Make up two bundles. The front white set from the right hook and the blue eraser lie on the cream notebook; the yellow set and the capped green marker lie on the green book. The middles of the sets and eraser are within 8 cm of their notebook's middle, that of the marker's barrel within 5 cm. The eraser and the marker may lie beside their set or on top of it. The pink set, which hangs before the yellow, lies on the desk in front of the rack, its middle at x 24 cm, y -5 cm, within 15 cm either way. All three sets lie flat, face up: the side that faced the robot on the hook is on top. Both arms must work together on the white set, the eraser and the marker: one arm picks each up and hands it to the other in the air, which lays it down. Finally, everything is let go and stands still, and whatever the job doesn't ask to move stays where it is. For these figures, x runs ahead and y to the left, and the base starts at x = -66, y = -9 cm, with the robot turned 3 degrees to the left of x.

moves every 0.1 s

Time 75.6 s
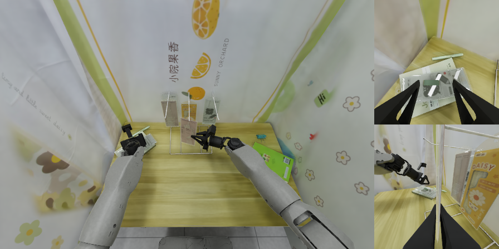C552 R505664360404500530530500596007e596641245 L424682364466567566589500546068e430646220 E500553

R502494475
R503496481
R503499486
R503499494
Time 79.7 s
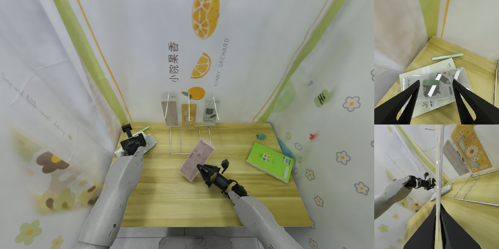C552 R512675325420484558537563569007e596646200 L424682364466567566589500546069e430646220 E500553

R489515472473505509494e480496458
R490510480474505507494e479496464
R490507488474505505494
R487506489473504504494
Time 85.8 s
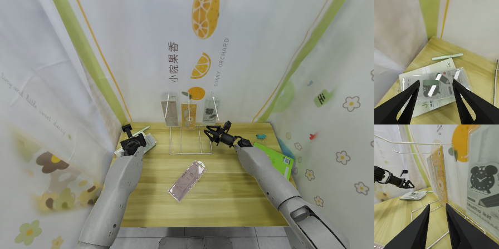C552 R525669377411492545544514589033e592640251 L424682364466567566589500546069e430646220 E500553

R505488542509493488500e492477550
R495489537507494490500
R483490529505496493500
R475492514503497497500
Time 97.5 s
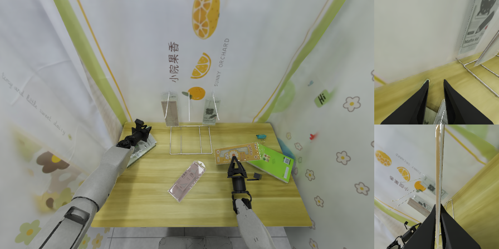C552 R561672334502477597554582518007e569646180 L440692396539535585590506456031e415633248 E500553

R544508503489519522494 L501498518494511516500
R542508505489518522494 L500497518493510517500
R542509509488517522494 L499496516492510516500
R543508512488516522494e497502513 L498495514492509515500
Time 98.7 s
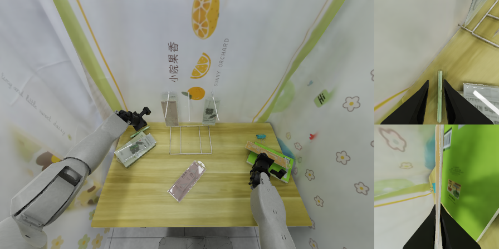C552 R606690345550540577478592467007e563650198 L432693401527583549562524425031e408615271 E500553

R500518499e513499501 L502515500
R499511499e516499500 L505507501
R500504500 L503501502
R505501499 L500498502
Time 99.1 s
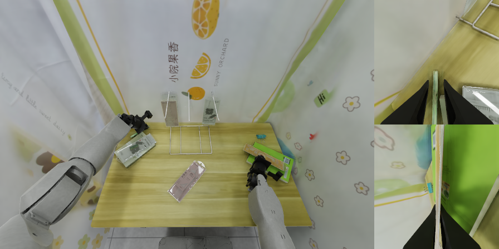C552 R605695345550541576478591466007e566650198 L434698400528584548561523424031e411616272 E500553

R502501499 L499497502
L500496502
L500496502
L500496502
L499496501
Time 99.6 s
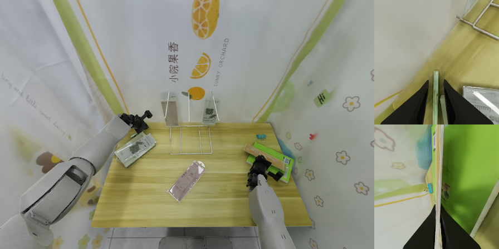C552 R605695345551540576478592466007e566650198 L433697400527583548561523424031e411616272 E500553

L500497501
L500499500
hold
L500499500
L501500501
L502503502
L503504503
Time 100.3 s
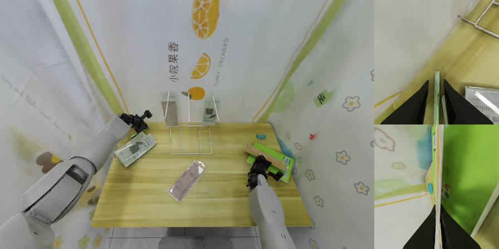C552 R605695345551540576478592466007e566650198 L433698401527583548561523424031e412616273 E500553

L504502503
L504502503
L503504503
L502504502
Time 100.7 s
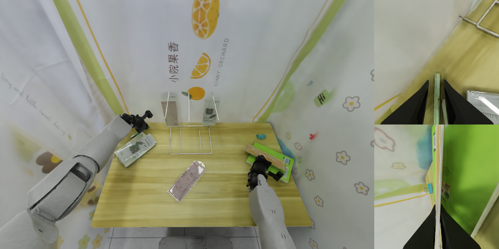C552 R606695345551540576478592466007e566650198 L434700402528583548561523424031e414616274 E500553

L502505502
L501505502
L500504502
L501505501
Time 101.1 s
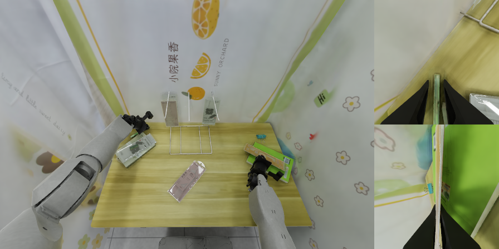C552 R606695345551540576478592466007e566650198 L434702402528583548561523424031e416616275 E500553

L501506501
L502505500
L502505500
L501505501
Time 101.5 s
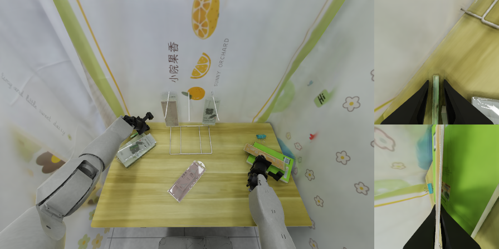C552 R606695345551540576478592466007e566650198 L434704402528583548561523424031e418616276 E500553

L500500500
L500500500
hold
hold
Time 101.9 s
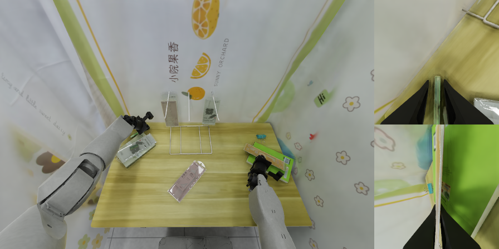C552 R606695345551540576478592466007e566650198 L434704403528583548561523424031e419616277 E500553

hold
hold
hold
R499498500500500500532 L500500499500500500469
R500498500500500500532 L501500499500500500469
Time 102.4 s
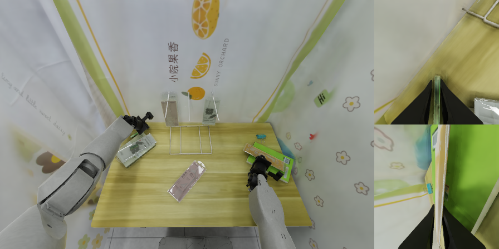C552 R605696345550541576478591465023e567650198 L434704403528583548561523424014e419616277 E500553

R499497499498500502524 L501501499500500500483
R498495499496500504505 L501502499500500500489
R495498493487500509500e518498499 L501499499501504502489
R492498488480500513500e523498502 L501496500503508504489
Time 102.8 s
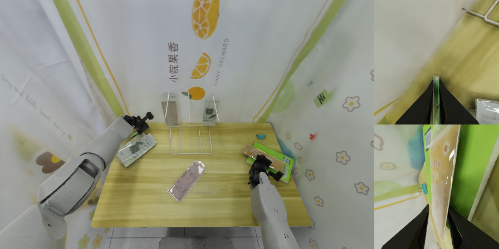C552 R603697343546556569469583453036e569650197 L434704403528583549558526423012e418616277 E500553

R489497481485500510500 L501480498502506503490
R487494478493500505500 L503464495
R479487476500497501500 L507460489497498493490
R475478479504495498500 L508467483494495487490
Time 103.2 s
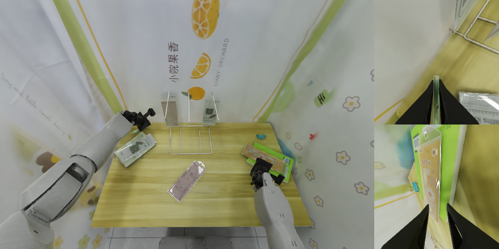C552 R598694334540566564465575444037e573649192 L439691401533582547557522421012e411615272 E500553

R472473490512487492500 L520479474490492480490
R468475498517480489500 L531490465486491475490
R464480498517477488500 L536495460485491473490
R469482497517478487500e518490475 L539494461485492473490
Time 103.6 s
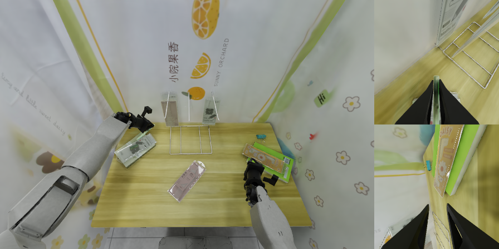C552 R583685334528543586491590458037e576646180 L449685390555574539570486430012e407619264 E500553

R470479499518477487500e519491481 L538492462486492473490
R466480499518477489500 L536490464488492473490
R462480499519476490500 L537488463490494473490
R463480498519476490500 L538490461491495473490
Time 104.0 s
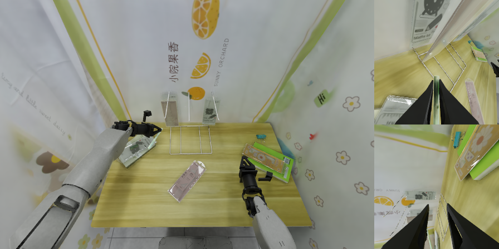C552 R569677333501514599515598486037e585643176 L463679378576553538564450442012e410628252 E500553

R464480497519477491500 L540487459493495471490e519527459
R464480497519477492500 L542484458494496470490e524528455
R461479498520476494500 L546480454497497467490
R461478499520476494500e519501524 L549476451500497465490
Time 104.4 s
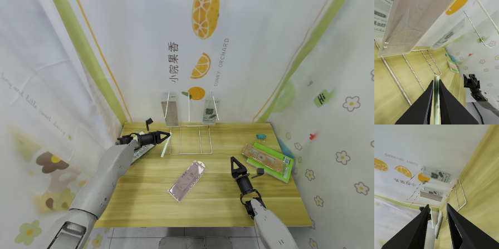C552 R552670331468487594523595521037e596642180 L478670364589521541541425448012e418638236 E500553

R461478499520476494500e516502529 L548473451504497465490
R459477498520476496500 L548471450506498465490
R456478498519476496500 L546471452508498466490
R460478499519477496500 L543471456508497468490
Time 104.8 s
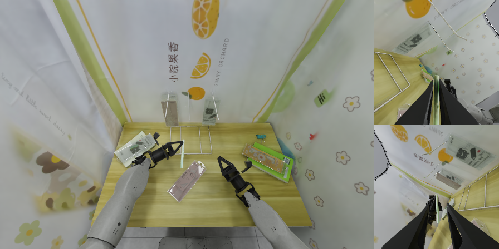C552 R534662329437467571516583553037e601644192 L497659346587474542505420440012e432646220 E500553

R465483501514484497500 L539476468505498476490
R467489503509490498500 L536481478504499484490
R475493501505495500500 L525488490502499492490
R480498498e485503503 L513490499501499497490
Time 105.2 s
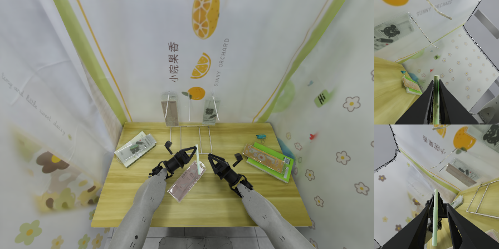C552 R524660329428462558511576564037e601645202 L511654337579456542490423437012e445649213 E500553

R490497499e489502498 L503494502
R495497499 L499496501
R500496499 L498496501
R501496499 L499497501
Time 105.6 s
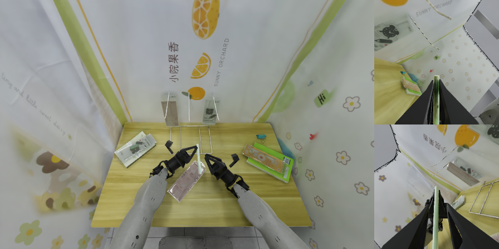C552 R521660329428461558510577564037e597646202 L511654338579455542490423437012e446650213 E500553

R501497499 L499497501
R500497499 L498497501
R500497499 L498497501
R500497499 L499497501
R500497499 L499497500
L499498500
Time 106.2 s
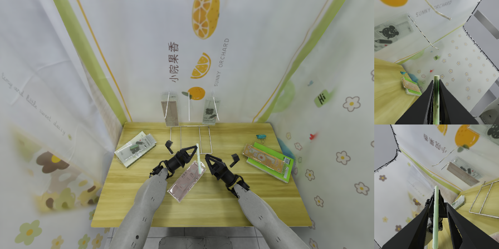C552 R521660329428461558510576564037e597646202 L511653338579455542490423437012e446650213 E500553

L500498500
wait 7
R498499499
R495499499
R488500497
R484500496
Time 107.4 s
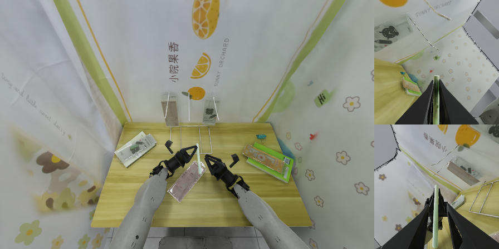C552 R520660328427462557510576564037e597646201 L511653338579455542490423437011e446650213 E500553

R481501497
R480501499
R486500500
R492501501
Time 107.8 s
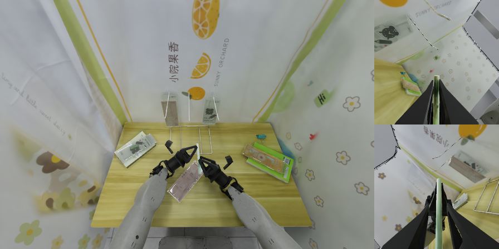C552 R513661327427461557509576564037e594647201 L511653338579455542490423437011e446650213 E500553

R496500502
R498500502
hold
hold
hold
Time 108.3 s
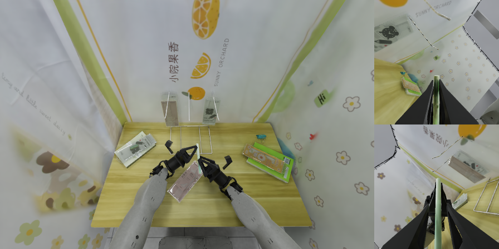C552 R513661327428461557509576564037e593647201 L511653338579455542490423437011e446650213 E500553

hold
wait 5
R500499500500500500463
R500499500500500500463
R500498500500500500478
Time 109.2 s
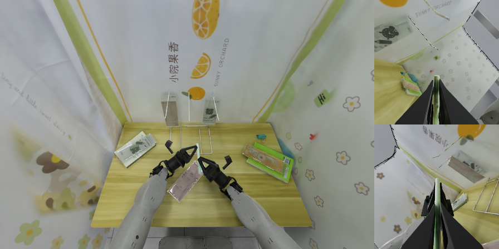C552 R513661327428462557510577564010e593647201 L511653338579455542490423437012e446650213 E500553

R500498500500500500491
R500498500500500500491
R500498500500500500491
R500498500
R500498500
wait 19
L500498500500500500525
L500498501501500500525
L500499500501500500520
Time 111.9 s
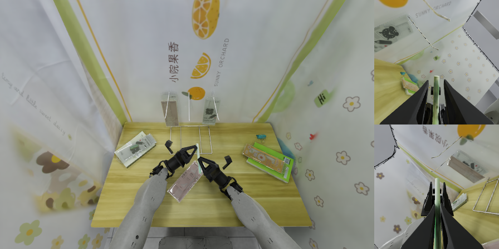C552 R513661327428462557510577564010e593647201 L511653338579455542490423437033e446650213 E500553

hold
L500498500
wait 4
R515497500500501499491 L491500500
R530496501499501498491 L481501500
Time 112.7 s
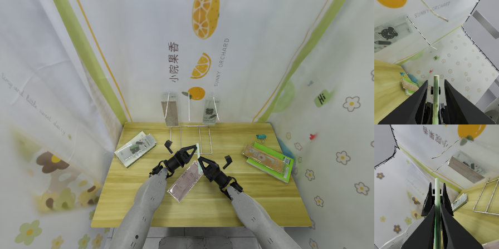C552 R515660327428461558510576564010e595647201 L510653338579454542490424436034e445649213 E500553

R544502507496508491491 L471503500
R554512512492514483491 L466505500
R554515509490516479491 L467506499
R551515508490517478491 L469506498
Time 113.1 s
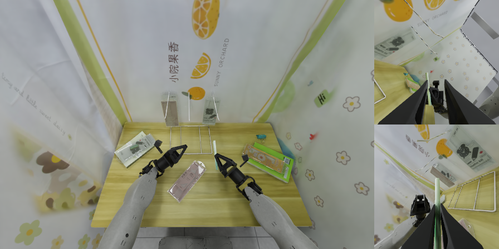C552 R534665333434483573536578551010e604643195 L498654338579454542491425435034e439648213 E500553

R551515509490518478491e513489477 L481503499
R552514510489518478491e508491481 L493502499
R552513509488518480491 L500501498
R548513506488516481491 L503499498
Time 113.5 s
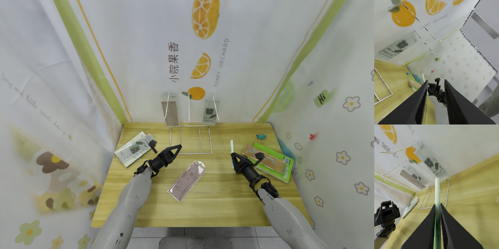C552 R559673339459518589574564521010e609640188 L492655339579455542492424435034e436648213 E500553

R554514506487517480491 L502499498
R561513508487518479491 L501499498
R563512507486518480491
R562512505484518482491e494503507
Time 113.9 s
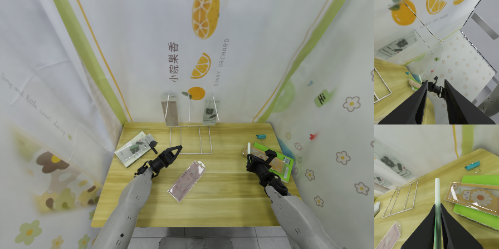C552 R581680341489542590589544491010e612638187 L492655338579455542491424436034e436648213 E500553

R564511505484518483491e489506512
R565509506485519483491
R559513505485518484491
R559517504484518485491
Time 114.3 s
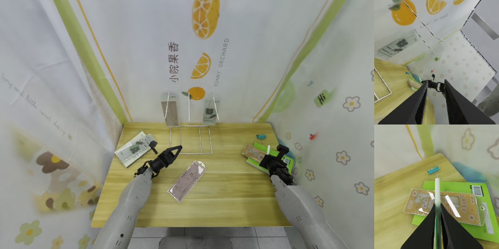C552 R611687341529562573589509456010e609641194 L492655338579455542491424436034e436648213 E500553

R540517504490512490491
R520515506496506495491e485506514
R506517503e484505506
R497523499
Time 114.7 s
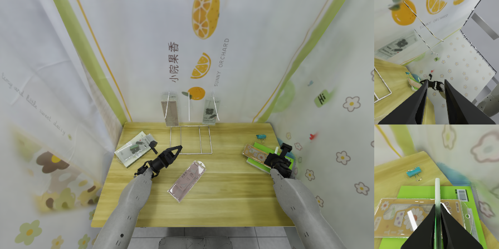C552 R620693343541564566585499448010e605644200 L492655338579455542491424436034e436648213 E500553

R496518498
R500509500
R500504500
R500502500
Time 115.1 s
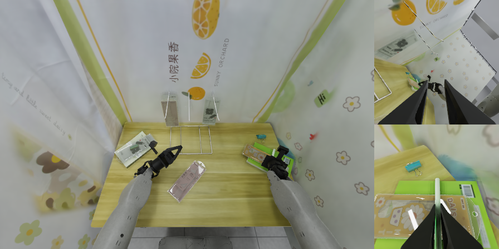C552 R619697343540564565585500448010e603644201 L492655338579455542491424436034e436648213 E500553

R501502499
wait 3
R500500499500500500523
R500499499500500500523
R500496499500500500518
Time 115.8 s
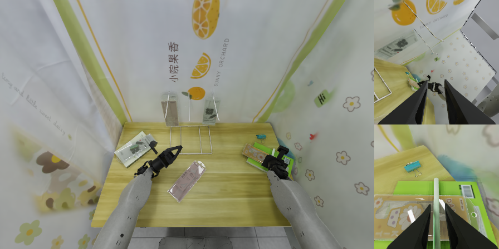C552 R620697343541564566585500448030e603644201 L492655338579455542491424436034e436648213 E500553

R499493500
R497476499
R495460499
R484447496503498501500e485502487
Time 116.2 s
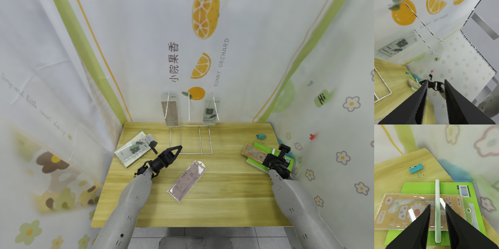C552 R618689342540564565586499448031e602644199 L492655338579455542491424436034e436648213 E500553

R473445492504497501500e476504483
R471459492503498501500
R472478492501497502500
R491489496
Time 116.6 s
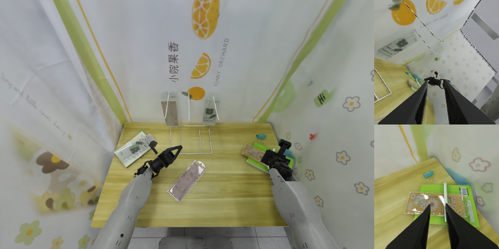C552 R608676340536563569587503451031e596645195 L492655338579455542491424436034e436648213 E500553

R501493498e491500498
R503494500e492501500
R501495500
R496496500
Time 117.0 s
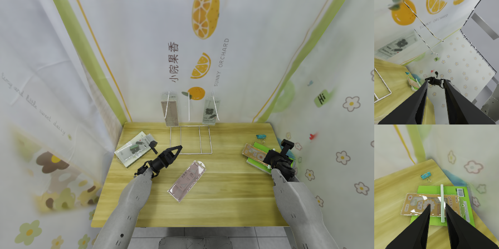C552 R611675339538562569587501450031e595646194 L492655338579455542491424436034e436648213 E500553

R497495501
R499495501
R500497500
R500498500
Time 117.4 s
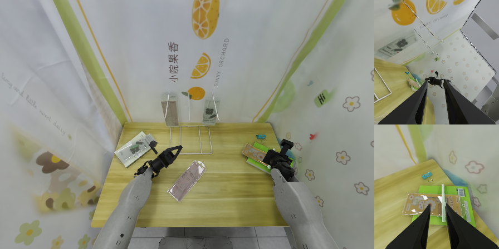C552 R610675340538562569587502451031e595646194 L492655338579455542491424436034e436648213 E500553

R500498500
R500498500
hold
hold
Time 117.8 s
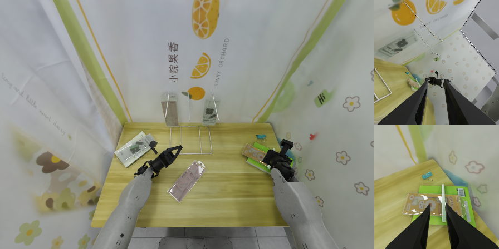C552 R610675340538562569587502451031e595646194 L492655338579455542491424436034e436648213 E500553

hold
hold
hold
hold
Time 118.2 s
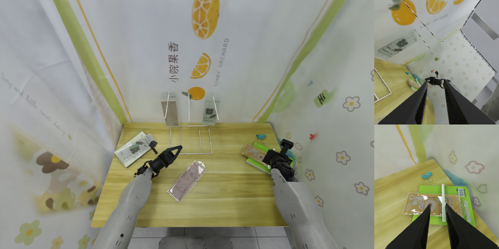C552 R610675340538562569587502451031e595646194 L492655338579455542491424436034e436648213 E500553

hold
hold
hold
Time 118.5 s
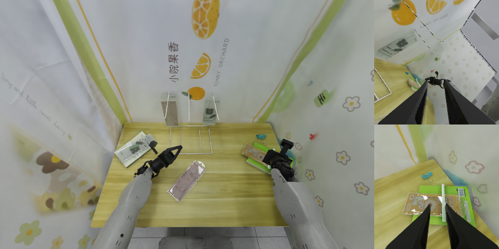C552 R610675340538562569587502451031e595646194 L492655338579455542491424436034e436648213 E500553

hold
hold
hold
hold
R500498500
done
